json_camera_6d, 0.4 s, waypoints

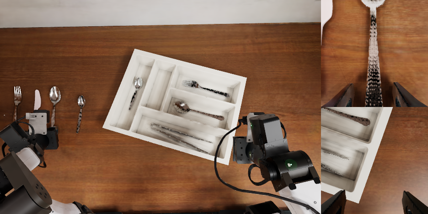R 246 108 770, -1 -6 100, 100 -3 0, 58. L -389 80 936, -3 -32 95, 100 -3 2, 40. Camera 912, 0 -37 -93
{"right": {"position": [0.246, 0.108, 0.770], "rotation": [-0.031, -0.998, -0.058, 1.000, -0.031, 0.005], "gripper": 0.058}, "left": {"position": [-0.389, 0.080, 0.936], "rotation": [-0.022, -0.947, -0.319, 0.999, -0.031, 0.023], "gripper": 0.040}}

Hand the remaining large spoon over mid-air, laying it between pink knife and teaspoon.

{"right": {"position": [0.246, 0.107, 0.770], "rotation": [-0.031, -0.998, -0.059, 1.000, -0.031, 0.004], "gripper": 0.058}, "left": {"position": [-0.390, 0.052, 0.875], "rotation": [-0.010, -0.947, -0.321, 0.999, -0.024, 0.040], "gripper": 0.041}}
